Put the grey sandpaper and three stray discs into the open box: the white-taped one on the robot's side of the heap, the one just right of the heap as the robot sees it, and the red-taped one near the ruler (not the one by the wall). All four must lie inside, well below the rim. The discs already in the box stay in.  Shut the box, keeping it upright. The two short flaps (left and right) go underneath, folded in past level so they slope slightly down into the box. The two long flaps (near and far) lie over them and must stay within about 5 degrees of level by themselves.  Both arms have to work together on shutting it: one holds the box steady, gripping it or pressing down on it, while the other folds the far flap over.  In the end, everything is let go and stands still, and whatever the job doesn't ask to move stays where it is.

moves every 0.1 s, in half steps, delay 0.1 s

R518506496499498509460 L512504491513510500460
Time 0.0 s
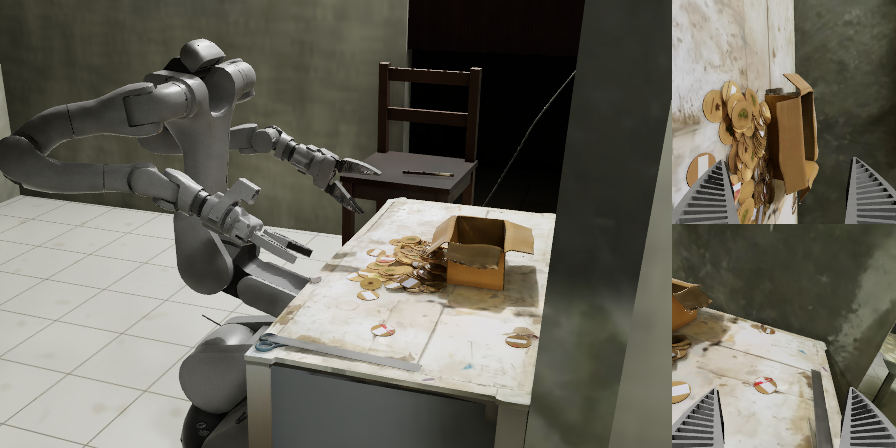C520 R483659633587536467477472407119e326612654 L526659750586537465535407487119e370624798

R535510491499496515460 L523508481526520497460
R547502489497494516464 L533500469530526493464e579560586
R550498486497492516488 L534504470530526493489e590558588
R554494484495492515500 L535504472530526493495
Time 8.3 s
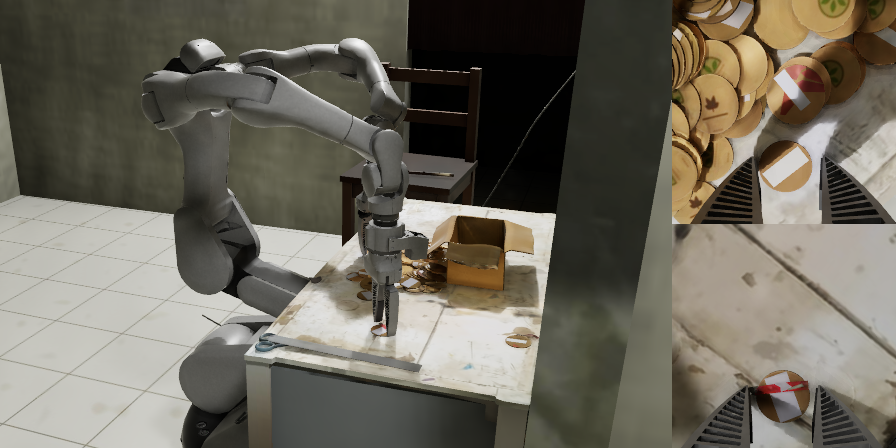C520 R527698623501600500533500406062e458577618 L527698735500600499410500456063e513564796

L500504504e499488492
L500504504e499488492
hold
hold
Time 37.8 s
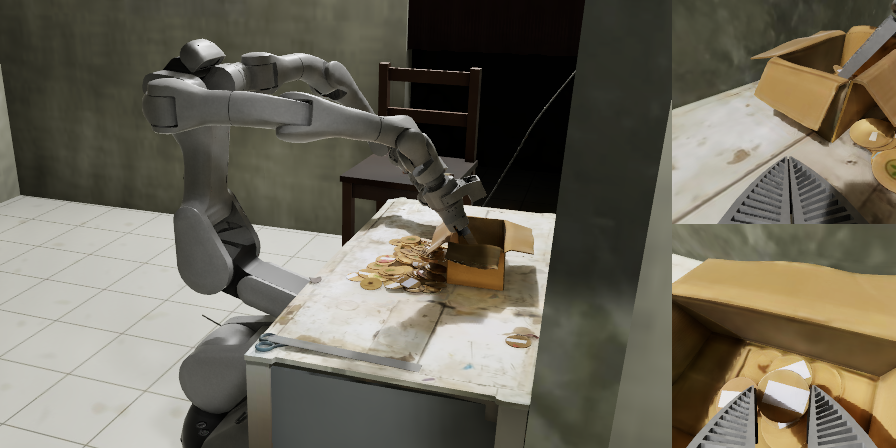C520 R596688702552585512509509401051e477598663 L592691766545547424414500449000e503588820

R497504499
hold
hold
R498504501500500500514
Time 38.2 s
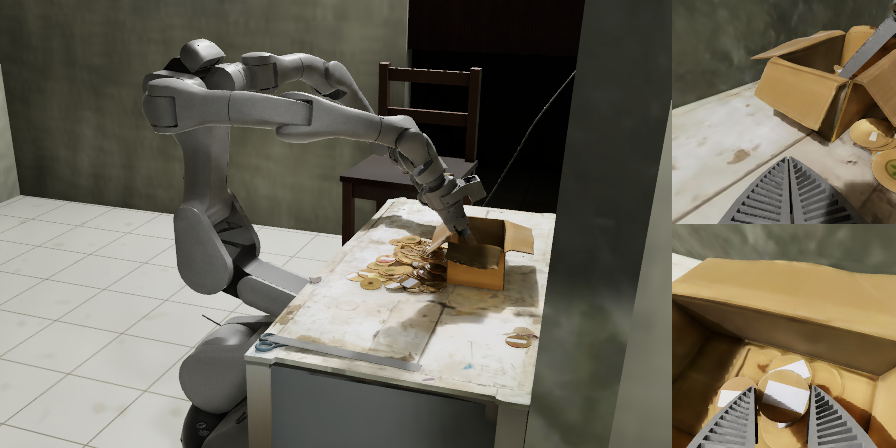C520 R595688702552585512509509401051e477598663 L592691766545547424414500449000e503588820

R498504501500500500513
R499502498500500500507
hold
hold
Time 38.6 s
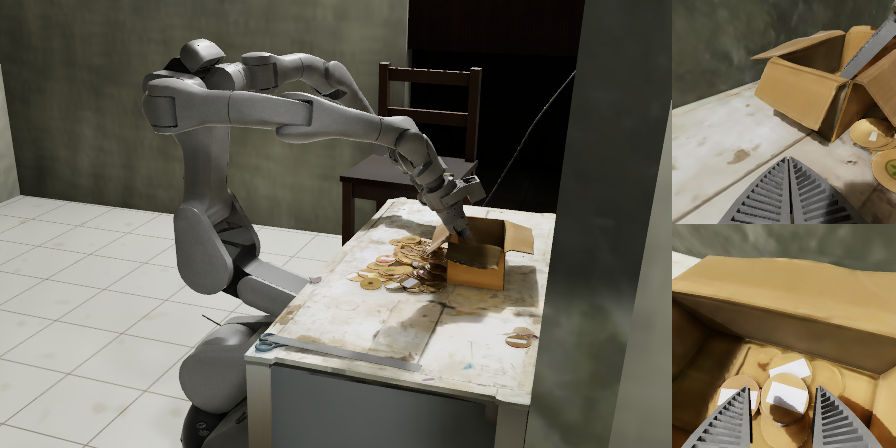C520 R595689702552585512509509401062e477597662 L592691766545547424414500449000e503588820

hold
R492452503
R487404505
R487382499501498497500
R481390494499494498500
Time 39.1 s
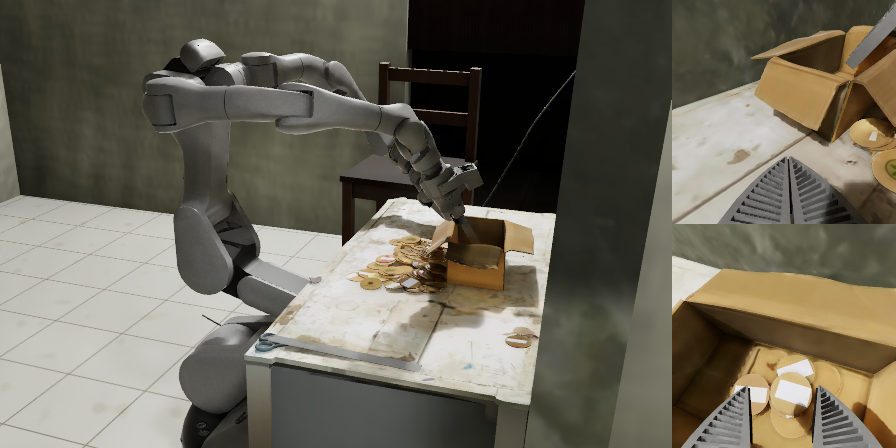C520 R592679703551585513510509401062e477591656 L592691766545547424414500449000e503588820

R465416492496486501495e491452452
R452438492494478502495e486462452
R434474482491470503500
R427484487491464503500
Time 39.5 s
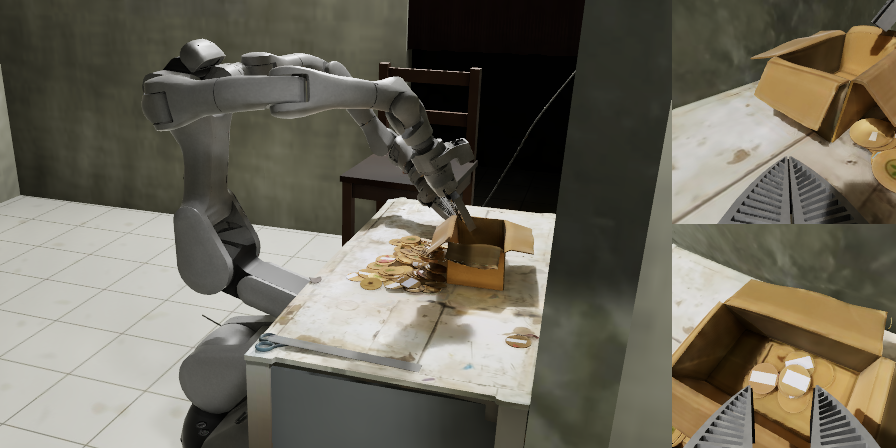C520 R585665703549586516519507402058e476581647 L592691766545547424414500449000e503588820

R424490484489464504500
R424492484489464504500
R424494485489462506500e478484459
R424498485489464506500e480492463
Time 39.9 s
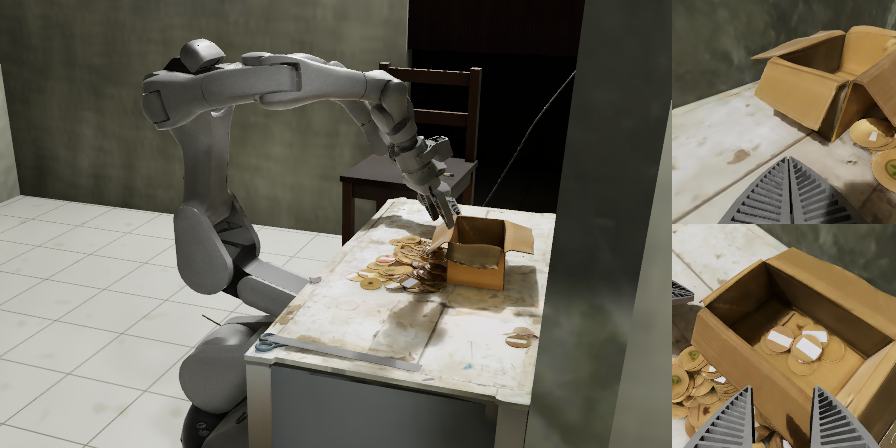C520 R570664702541588522545501411058e471574637 L592691766545547424414500449000e503588820

R420506487491464505500
R419506489491462505500
R422504486489464504500
R424506485489464504500
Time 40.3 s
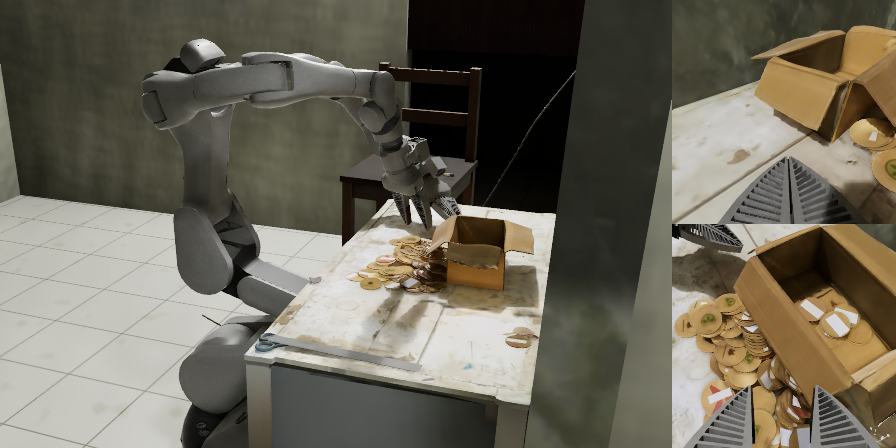C520 R552665699530592526570497429058e467572629 L592691766545547424414500449000e503588820

R423506488491462505500
R426506489491462503500
R426506491491464503500e481492477
R424506492491464503500e482494479
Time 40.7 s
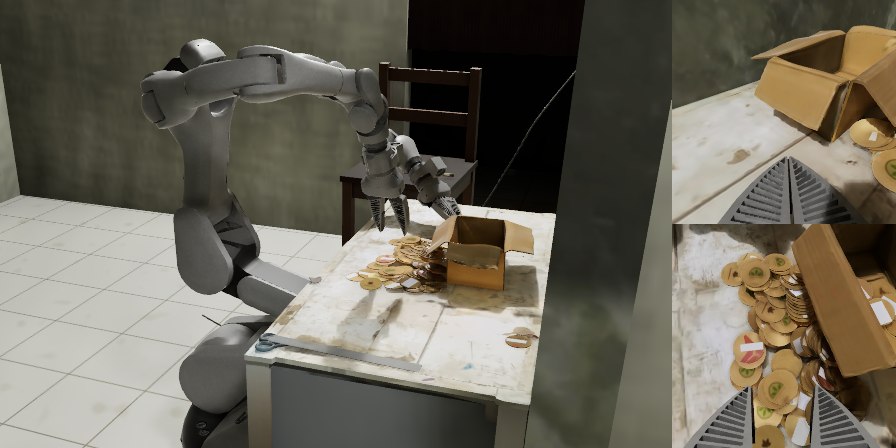C520 R535668697520595525587495451058e462568624 L592691766545547424414500449000e503588820

R422512491489464506500
R422512491489462506500
R427506493491462503500
R427506493491462503500
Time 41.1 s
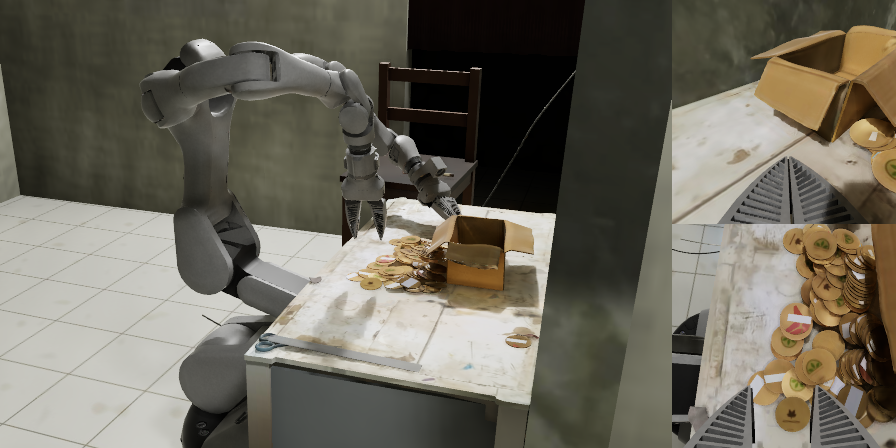C520 R521671695510597522596496473058e459566621 L592691766545547424414500449000e503588820

R427506493491462503500
R427508493491462503500e484492487
R429518492492468503500e486502486
R430528494495474504500
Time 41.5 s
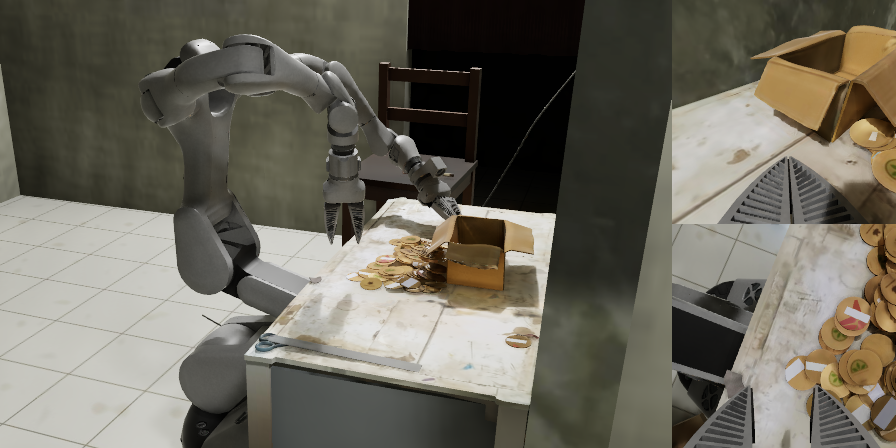C520 R504674693501599516600498504058e456563619 L592691766545547424414500449000e503588820

R436546494497484503500
R445554495498490501500
R456552495
R466544495
